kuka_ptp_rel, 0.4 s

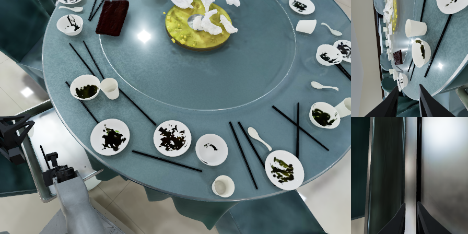R joints -21 -6 80 71 -50 -41 10, 221 311 -273, -27 66 -71, 76 -31 -58, 15. L joints -37 30 5 -151 -68 25 40, 378 259 165, 93 0 -36, -36 -6 -93, 26. Camera 421 -213 737, 36 19 -91, 57 -82 5

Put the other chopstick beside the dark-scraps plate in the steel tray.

R: PTP_REL {A1 -1.60, A2 -5.88, A3 -1.68, A4 13.73, A5 -4.20, A6 -5.29, A7 -4.21}
R: GRIP(16.6)
L: GRIP(26.5)
